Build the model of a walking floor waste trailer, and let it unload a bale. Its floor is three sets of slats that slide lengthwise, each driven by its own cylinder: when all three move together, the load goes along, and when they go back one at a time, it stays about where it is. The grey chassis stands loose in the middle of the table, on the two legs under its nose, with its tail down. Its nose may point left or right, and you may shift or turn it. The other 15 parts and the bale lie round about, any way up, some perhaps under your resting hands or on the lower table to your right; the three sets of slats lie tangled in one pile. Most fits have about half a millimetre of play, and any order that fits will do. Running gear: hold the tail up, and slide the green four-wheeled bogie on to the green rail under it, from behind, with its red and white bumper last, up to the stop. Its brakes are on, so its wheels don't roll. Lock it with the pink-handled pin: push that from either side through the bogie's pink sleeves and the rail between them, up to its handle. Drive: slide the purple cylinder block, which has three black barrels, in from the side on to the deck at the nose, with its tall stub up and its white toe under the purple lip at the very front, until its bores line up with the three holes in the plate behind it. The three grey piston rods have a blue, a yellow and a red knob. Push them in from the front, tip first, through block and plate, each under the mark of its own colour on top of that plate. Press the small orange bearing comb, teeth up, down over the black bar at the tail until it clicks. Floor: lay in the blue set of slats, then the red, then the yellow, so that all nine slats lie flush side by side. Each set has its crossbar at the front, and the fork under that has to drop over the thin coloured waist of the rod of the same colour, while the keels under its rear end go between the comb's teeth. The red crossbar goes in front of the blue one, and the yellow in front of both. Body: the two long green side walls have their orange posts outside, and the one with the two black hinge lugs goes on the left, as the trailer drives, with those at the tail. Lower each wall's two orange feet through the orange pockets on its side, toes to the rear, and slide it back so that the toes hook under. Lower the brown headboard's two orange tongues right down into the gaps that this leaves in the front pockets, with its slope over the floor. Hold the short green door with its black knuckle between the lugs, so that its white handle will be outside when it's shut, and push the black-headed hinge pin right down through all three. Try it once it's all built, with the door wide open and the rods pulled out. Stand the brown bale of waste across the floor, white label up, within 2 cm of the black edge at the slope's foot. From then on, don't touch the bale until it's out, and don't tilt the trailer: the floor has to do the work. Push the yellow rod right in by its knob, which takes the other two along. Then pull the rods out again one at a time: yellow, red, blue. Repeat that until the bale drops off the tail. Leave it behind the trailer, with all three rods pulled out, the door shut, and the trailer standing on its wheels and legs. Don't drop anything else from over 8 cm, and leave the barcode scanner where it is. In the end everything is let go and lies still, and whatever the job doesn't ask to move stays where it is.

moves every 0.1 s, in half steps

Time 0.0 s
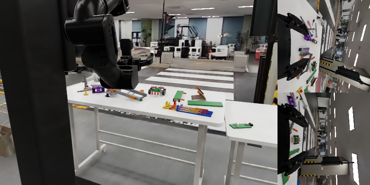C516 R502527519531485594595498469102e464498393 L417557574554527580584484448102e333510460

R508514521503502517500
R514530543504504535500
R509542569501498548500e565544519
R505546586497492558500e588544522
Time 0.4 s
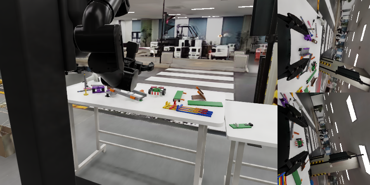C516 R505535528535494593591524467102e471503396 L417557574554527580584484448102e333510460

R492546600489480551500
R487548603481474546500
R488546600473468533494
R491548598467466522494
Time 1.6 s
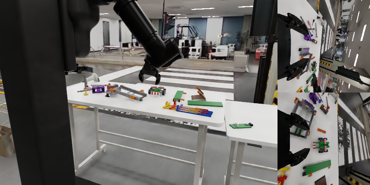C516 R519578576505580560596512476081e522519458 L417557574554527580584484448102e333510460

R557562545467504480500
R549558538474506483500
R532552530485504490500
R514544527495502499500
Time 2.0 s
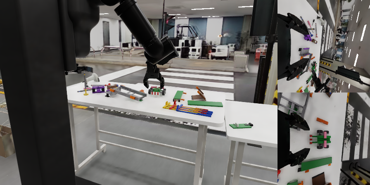C516 R527589583514587548596500473081e520517476 L417557574554527580584484448102e333510460

R507526512
R500508504
hold
hold
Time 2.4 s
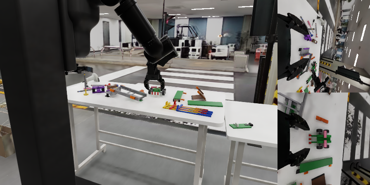C516 R528591584514587547596500472081e519517478 L417557574554527580584484448102e333510460

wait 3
R502518508
R504534514
R501530509
R501524506
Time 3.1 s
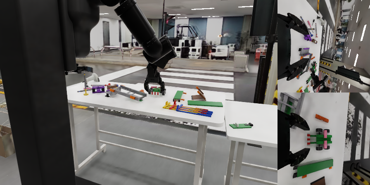C516 R528596586514587547596500472081e518517480 L417557574554527580584484448102e333510460

R503520510
R501522506
R501518506
R501510502
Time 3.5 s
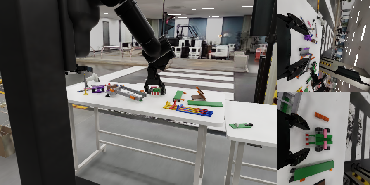C516 R528600588514587547596500472081e517517482 L417557574554527580584484448102e333510460

R502508503
R503512505
R501510502502500499460
R500504500502500499460
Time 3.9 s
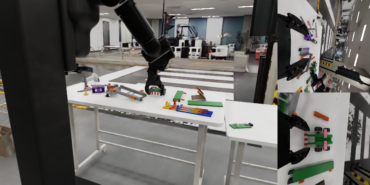C516 R528601589514587548596500472068e517517483 L417557574554527580584484448102e333510460

R501502497500500500460
R501500497500500500460
R501500497500500500460
R501500497500500500460
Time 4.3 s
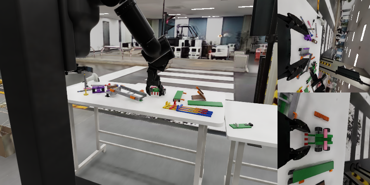C516 R528601589514587548596500472060e517517483 L417557574554527580584484448102e333510460

R502494499
R502488499
R503490501
R502492503
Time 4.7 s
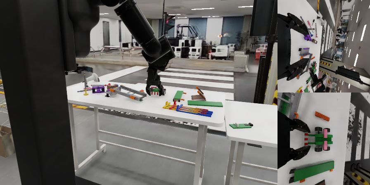C516 R528601588514587547596500473060e517517482 L417557574554527580584484448102e333510460

R501492506
R501492506
R501494506
R501494506
R501494506
R500494504
R500496504
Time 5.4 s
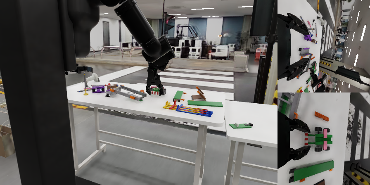C516 R528600588514587548596500472060e517517482 L417557574554527580584484448102e333510460

hold
hold
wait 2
R501502490500490500490
R503500482500480500490
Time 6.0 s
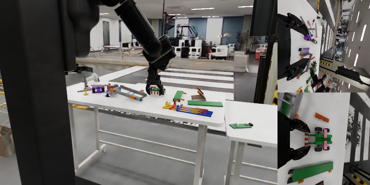C516 R528600588512586549597501475060e518516482 L417557574554527580584484448102e333510460

R520502460501472497490
R529502448502466499490
R536506436499462498490
R537506433499462498490
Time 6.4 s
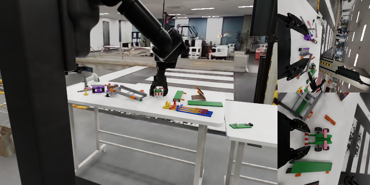C516 R534599578498586552600501501060e529510472 L417557574554527580584484448102e333510460

R534506433499462498490
R535508430499462498490
R528508434499462498490
R525510436497462499490
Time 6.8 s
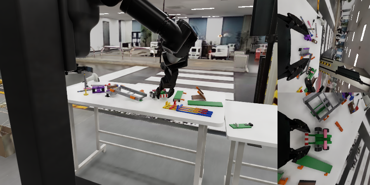C516 R539599568486585551597500526060e537504463 L417557574554527580584484448102e333510460

R520510439498462501490
R519508442500464500490
R513508448499464498490
R506510452497464499490
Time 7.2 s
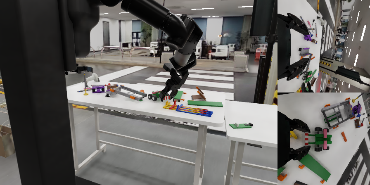C516 R541600557471585544584501554060e540499459 L417557574554527580584484448102e333510460

R496508458498464501490
R494508459500464500490
R487508466499464498490
R485508472499468498490
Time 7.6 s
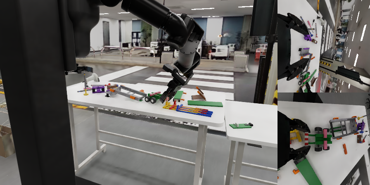C516 R539600550460585536567500574060e540499460 L417557574554527580584484448102e333510460

R488506484498480501490
R487506487498486501490
R488504488500486500490
R484506489498486501490
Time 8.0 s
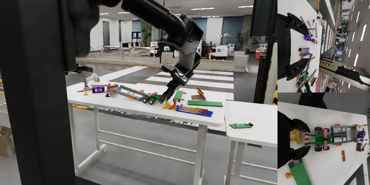C516 R536600548456584531557500582060e540499461 L417557574554527580584484448102e333510460

R489504493498490501490
R489504493500490500490
R487504489500488500490
R488504491498490501490
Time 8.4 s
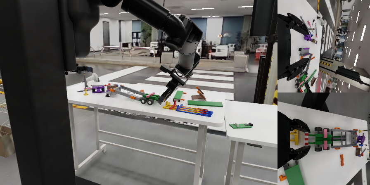C516 R534601547453584527551500586060e539500463 L417557574554527580584484448102e333510460

R494504494
R499504498
R500504496
R500504496
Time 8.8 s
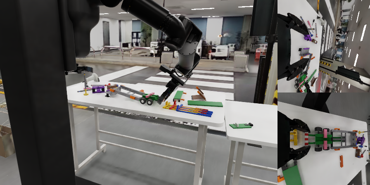C516 R533601547453584526550501587060e539500463 L417557574554527580584484448102e332510461

R500504496
R500504496
R500504496
R500504496
R500504496
R500502496 L515506498500516504500
R501502497 L531514498501532509500
L540516501504544514500
L548518502503552517500
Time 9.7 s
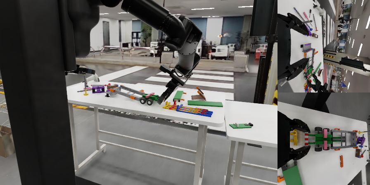C516 R533601547453584526550501587060e539500463 L424560573570531564569490429102e326511471

L551518504503556517492e454514618
L555518507504558519492
L560522503504560519477
L566520505503560517480
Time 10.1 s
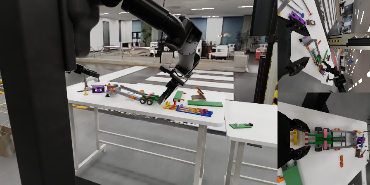C516 R533601547453584526550501587060e539500463 L436564572586540530534498406088e321514496

L569524506504560519465
L570526505504558519474
L574528502504558519465
L576532503504560519476
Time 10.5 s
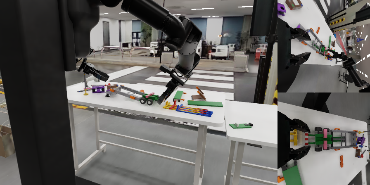C516 R533601547453584526550501587060e539500463 L450570571585551493491501400051e331518521

L579534504503558517477
L580536501503556517487
L571540497502546515493
L563540497503540512500
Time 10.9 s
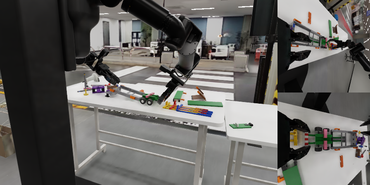C516 R533601547453584526550501587060e539500463 L465577569571560464455500411034e352520540

L547542493501522509500
L536538495500506504500
L514526496
L505508497
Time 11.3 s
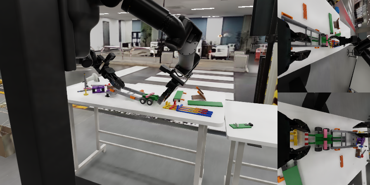C516 R533601547453584526550501587060e539500463 L471583568567562460449499414034e362521543

L500500504
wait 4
L507510496
L514522492
L518528487
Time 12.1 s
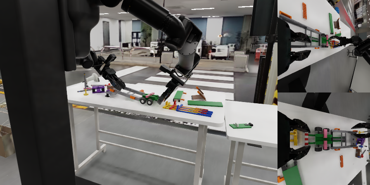C516 R533601547453584526550501587060e539500463 L473585568567562460450499414034e364521543

L518530487
L516530488
L515530486
L513524490
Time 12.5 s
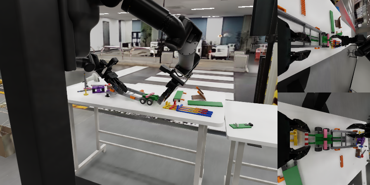C516 R533601547453584526550501587060e539500463 L476591565567562460450499414034e368522542

L509516492
L505508497500500500466
L502502499500500500466
L502500499500500500475
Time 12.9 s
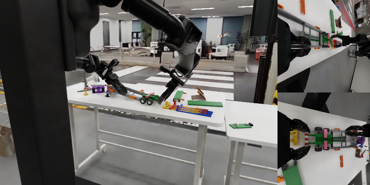C516 R533601547453584526550501587060e539500463 L477592565567562460450499414012e369522541

L502500499500500500488
L502500499500500500488
L501500497500500500488
L499494498498500497490
L497490502496500493490
L495484503494500490490
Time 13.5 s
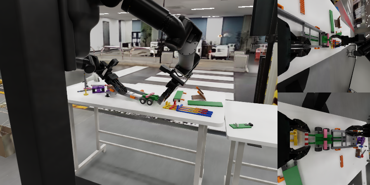C516 R533601547453584526550501587060e539500463 L477591565569560459450499414012e369522541

L493480504493500488490
L493480504492500486490
L491480505492500486490
L491482505494500490490
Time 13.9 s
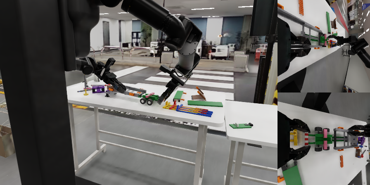C516 R533601547453584526550501587060e539500463 L475588565573552456449500414012e368523541

L493484504494498490490
L494486506495498491490
L495488503496500493490
L497492502
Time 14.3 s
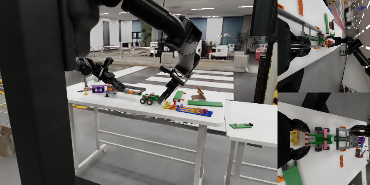C516 R533601547453584526550501587060e539500463 L474586566576548455449500414012e368523541

L499496503
hold
L499496503
L499496503
L499496503
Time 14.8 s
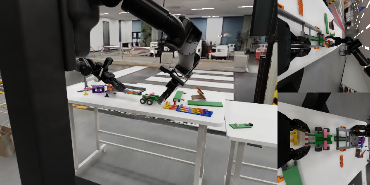C516 R533601547453584526550501587060e539500463 L474586566576547455449499414012e368523541

hold
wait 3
R496500500
R492500502
R490500503
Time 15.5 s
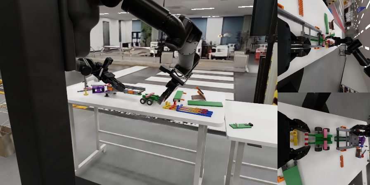C516 R533601547453584526550501587060e539500463 L474586566576547455449499414012e368523541

R486500504
R484500505
R483498506503500501490
R484498508
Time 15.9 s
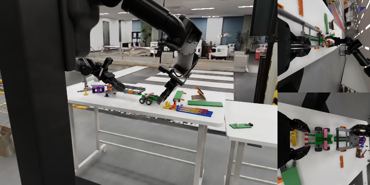C516 R532601547454585526550501586060e539500463 L474586566576547455449499414012e368523541

R484498508
R483496510
R483496510
R481496511
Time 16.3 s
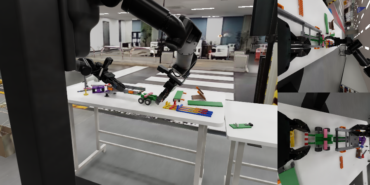C516 R530601548454585526551501586060e539500462 L474586566576547455449499414012e368523541

R482496513
R480496514
R482496513
R482494513
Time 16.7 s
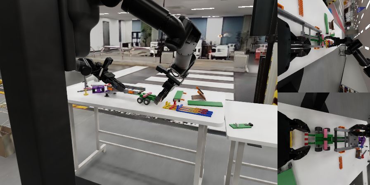C516 R528601549454585526550501586060e539500463 L474586566576547455449499414012e368523541

R483494515
R481494516 Le493494509
R480494517 Le493494509
R481494516
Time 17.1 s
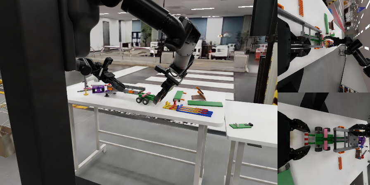C516 R527602550454585526551501586060e539501463 L474586566576547455449499414012e367522542

R481494516
R478494518
R479494515
R477492516
